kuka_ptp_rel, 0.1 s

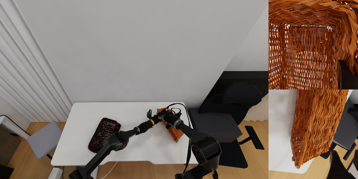R joints 22 91 -58 -41 57 4, 336 -302 273, 32 -46 -83, 51 -66 56, 25. L joints -48 162 -124 14 -32 -102, 451 -256 187, 55 -83 -7, 4 -5 100, 13. Camera -116 17 1105, 68 -2 -73, -2 -100 1

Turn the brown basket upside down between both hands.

R: PTP_REL {A1 -3.95, A2 2.02, A3 -3.00, A4 5.12, A5 -0.10, A6 -5.37}
R: GRIP(16.0)
L: PTP_REL {A1 0.14, A2 1.75, A3 -1.88, A4 0.51, A5 -0.60, A6 -0.40}
L: GRIP(0.0)
